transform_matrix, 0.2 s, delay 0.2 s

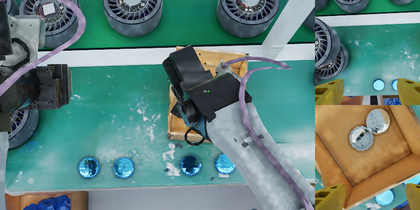R 238 -104 112, 18 -15 -97, -60 -80 1, 68. L 264 185 277, 42 0 -91, -1 -100 0, 59. Camera 52 0 816, 30 -1 -96, -3 -100 0
right matrix: 0.783 -0.597 0.177 0.238 -0.578 -0.802 -0.150 -0.104 0.231 0.015 -0.973 0.112; gripper: 0.068
left matrix: 0.907 -0.012 0.421 0.264 -0.012 -1.000 -0.003 0.185 0.421 -0.002 -0.907 0.277; gripper: 0.059

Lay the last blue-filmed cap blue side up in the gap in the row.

right matrix: 0.398 -0.911 0.107 0.288 -0.882 -0.412 -0.226 -0.121 0.250 -0.005 -0.968 0.117; gripper: 0.069
left matrix: 0.906 -0.012 0.422 0.264 -0.012 -1.000 -0.003 0.185 0.422 -0.002 -0.906 0.277; gripper: 0.060
